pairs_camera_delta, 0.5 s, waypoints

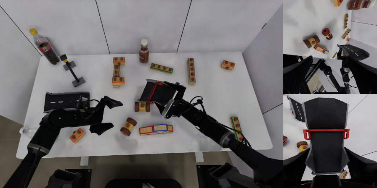R 88 -3 741, -65 -51 57, 40 -86 -31, 92. L -107 80 686, 69 1 72, 40 -84 -37, 99. Camera 852, 0 -43 -90

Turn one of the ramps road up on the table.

R: position x=-39 y=+70 z=-42 rotation rx=-1.1 ry=-16.6 rz=-8.4 grip=-12 | L: position x=+46 y=+18 z=-40 rotation rx=-14.2 ry=+12.4 rz=-4.0 grip=+1
